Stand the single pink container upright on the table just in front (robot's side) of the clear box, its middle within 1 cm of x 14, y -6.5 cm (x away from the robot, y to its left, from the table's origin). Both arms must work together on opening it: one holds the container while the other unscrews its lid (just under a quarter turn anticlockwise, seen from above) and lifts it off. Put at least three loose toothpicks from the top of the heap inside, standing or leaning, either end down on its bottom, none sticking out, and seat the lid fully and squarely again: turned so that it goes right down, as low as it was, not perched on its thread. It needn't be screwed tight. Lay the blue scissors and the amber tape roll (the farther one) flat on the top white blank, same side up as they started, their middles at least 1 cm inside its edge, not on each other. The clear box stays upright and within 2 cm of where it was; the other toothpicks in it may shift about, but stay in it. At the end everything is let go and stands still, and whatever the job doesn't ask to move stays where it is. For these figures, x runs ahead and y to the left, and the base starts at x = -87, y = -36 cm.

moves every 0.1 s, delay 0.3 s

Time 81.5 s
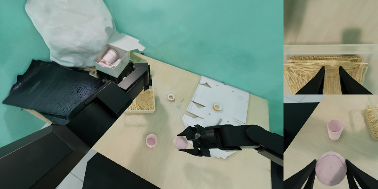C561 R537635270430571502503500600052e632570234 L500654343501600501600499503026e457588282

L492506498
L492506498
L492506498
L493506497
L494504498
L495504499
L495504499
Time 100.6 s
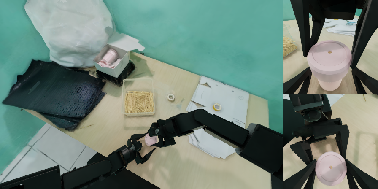C561 R508645274431571482474499597052e607588254 L512655275582525551552500415072e412597233

R499498503 L500500500500500500484
R500498505 L500500500500500500484
R500498504 L500500500500500500484
R500498504
R510488506
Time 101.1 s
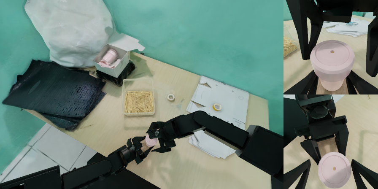C561 R509647272433571481474501596075e608588254 L512655275582525551552501415046e412597233

R521478507501501500500
R525474508
R526475500502506501500 L497496501500499500490
R523475489502509502500 L494492502500498500490
R522481479500507501500 L493491503500497500490
R520485472499508501500 L480495507500493500490
R519482476501512502500 L468499512500488500490
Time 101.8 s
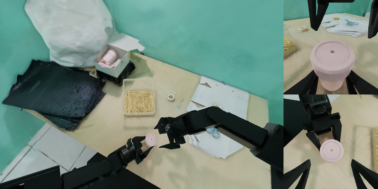C561 R518639275432572486480500598075e616582251 L512654275582526551553501415046e411597233

R522483471500511501500 L463501514500487501490
R522484470500510501500 L464500513499487500490
R520482475501511502500 L466498514500487500490
R520484475500509501500 L468498513500489500490
R512488481500505500500 L477499508500493500490
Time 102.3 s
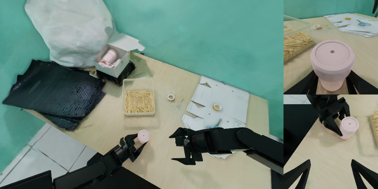C561 R530633264431572499500501600075e629574234 L502653279573526563565501424046e408595229

R503491492 L480499508501494501490
R498493499 L482500510500493500490
R499495500 L481501509500493500490
R500495500 L483501508500494501490
R500495500 L485502506499495501490
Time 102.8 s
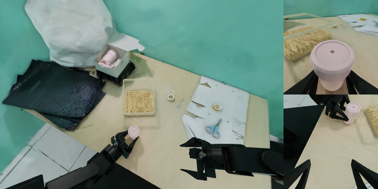C561 R536630256431572507512501599075e635566224 L492653284563526573575501434046e405594225

R500495500 L490502506
R500497499 L493504507
L495505508
L495506510
L498503511
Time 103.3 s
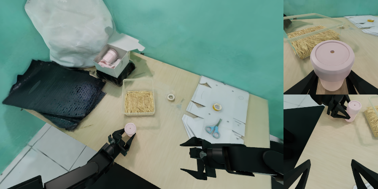C561 R536629257430571508512501599075e635565224 L488653287559525577579500439046e405594224

L498502510e504503498
L496502506e502502496
L495501504
L497502500
L497501500
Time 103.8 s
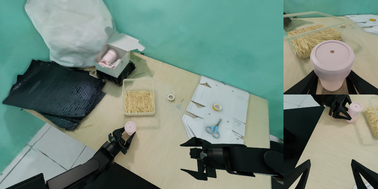C561 R536628256430571508512500599075e636565224 L488654289558525577580500440046e406594224

L498501500
L498501500
hold
hold
hold
hold
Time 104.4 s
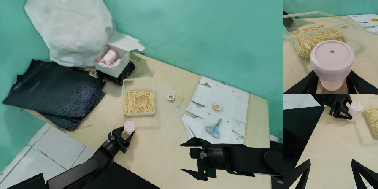C561 R536628256430571508512500599075e636565224 L487655290557525578580501440046e406594224

L500500500500500500529
L500500500500500500529
L500500500500500500522
L500500500500500500505
hold
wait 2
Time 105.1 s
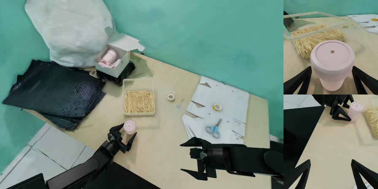C561 R536628256430571508512500599075e636565224 L487655290557525578580501440073e405594223

L491497489
L483494478
L479490471
L480487477
L487485487
L487477486
L483470480
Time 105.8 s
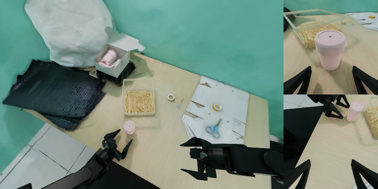C561 R536628256430571508512500599075e636565224 L481654281557527577580500441074e401591218

L488477485
L497489495
L503494504
L503494505
L503494505
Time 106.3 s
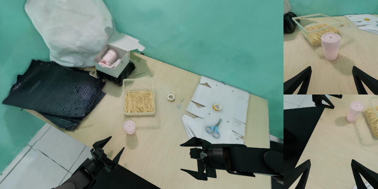C561 R536628256430571508512500599075e636565224 L474647272557528577580501440074e393583213

L502494505
L502495504
L501497504
L500498502
hold
hold
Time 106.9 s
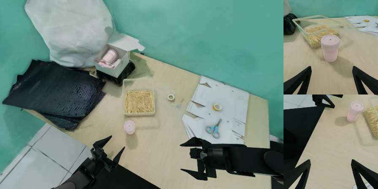C561 R536628256430571508512500599075e636565224 L475645272558527577580500440074e393583213

hold
hold
hold
hold
hold
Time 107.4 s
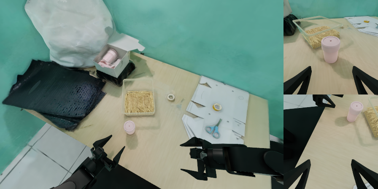C561 R536628256430571508512500599075e636565224 L475645273558526577580500440074e393583213

hold
hold
hold
hold
hold
